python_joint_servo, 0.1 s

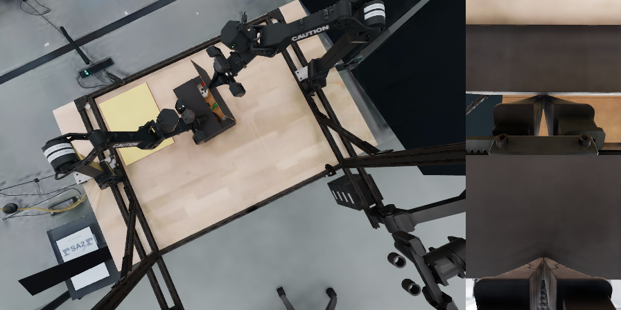R joints -24 83 52 -5 -24 -17, 111 -59 180, -7 83 -55, -100 -9 -1, 0. L joints 9 107 37 42 4 2, 58 11 61, 7 -88 -46, 100 9 -1, 0. Camera -201 4 871, 8 -3 -100, -43 -90 -1
right.servo_j([-0.427, 1.446, 0.902, -0.090, -0.426, -0.305])
right.gripper.move(0.000)
left.servo_j([0.162, 1.860, 0.651, 0.733, 0.063, 0.032])
left.gripper.move(0.000)

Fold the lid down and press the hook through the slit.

right.servo_j([-0.408, 1.497, 0.954, -0.123, -0.405, -0.305])
left.servo_j([0.163, 1.846, 0.652, 0.709, 0.063, 0.031])
left.gripper.move(0.013)
